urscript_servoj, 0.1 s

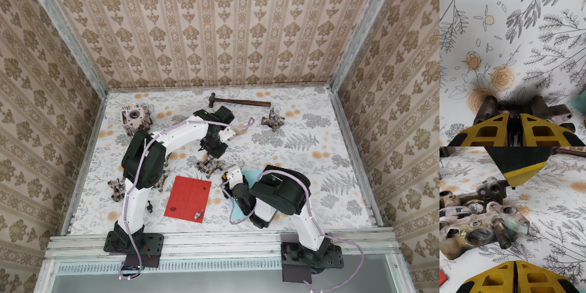R joints 58 121 25 76 26 9, 276 -3 29, 82 49 -31, 51 -86 0, 0. L joints -36 122 97 -57 0 4, 353 42 65, 11 -8 -99, -65 -76 -1, 6. Camera -152 -30 946, 52 6 -85, 7 -100 -3
servoj([1.0134, 2.1129, 0.4399, 1.3273, 0.4474, 0.1542]) # right
rq_move(255) # right
servoj([-0.6342, 2.1294, 1.6949, -0.9949, -0.0055, 0.0717]) # left
rq_move(238) # left

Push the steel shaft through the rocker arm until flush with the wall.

servoj([1.0100, 2.1116, 0.4696, 1.2960, 0.4449, 0.1531]) # right
servoj([-0.6325, 2.1536, 1.7110, -1.0172, -0.0017, 0.0707]) # left
rq_move(255) # left
